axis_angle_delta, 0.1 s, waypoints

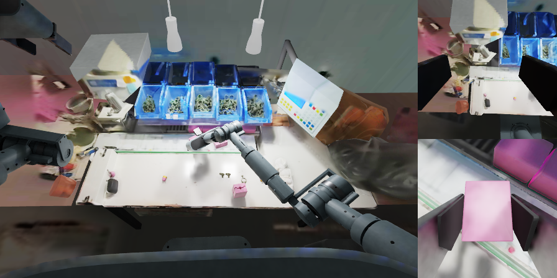R 640 40 44, 50 31 -81, 53 -85 0, 50. L 601 408 558, 57 1 -82, -1 -100 -1, 88. Base. Head -2 54. Camera 78 -3 853, 58 -2 -82, -3 -100 0

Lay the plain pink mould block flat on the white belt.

right position: 0.6 0.0 -0.9; rotation: 0.04 0.18 -0.98 1.9; gripper: 0.8
left position: 0.0 0.0 0.1; rotation: 0.20 0.46 0.87 0.1; gripper: 8.8
base: 0.0 0.0 0.0
